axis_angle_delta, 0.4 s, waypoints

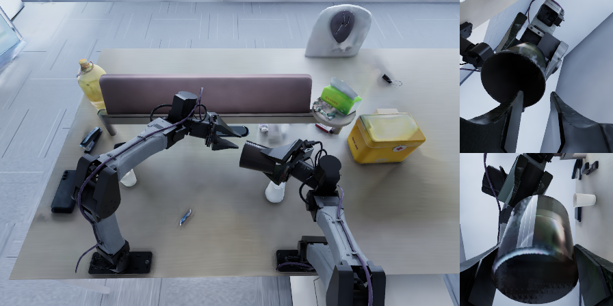R 249 -161 263, 63 78 -2, -5 1 -100, 82. L 303 -73 289, -6 -96 -27, 51 -27 82, 32. Camera -177 -48 954, 55 -1 -84, -1 -100 0

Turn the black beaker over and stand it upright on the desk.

right position: 0.1 -0.1 -0.2; rotation: -0.22 0.67 -0.70 0.5; gripper: 4.1
left position: -1.4 -4.3 0.6; rotation: -0.94 0.25 -0.24 2.4; gripper: 3.2
